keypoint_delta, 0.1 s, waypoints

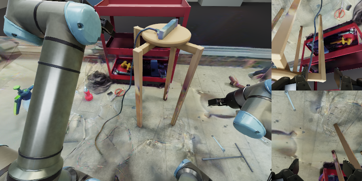R 422 532 401, 0 87 49, -100 0 -1, 88. L -126 209 552, 40 71 59, -83 -1 56, 55. Camera 948, -2 72 69, 100 2 0

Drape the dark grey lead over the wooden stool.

L458548499508508490496508489
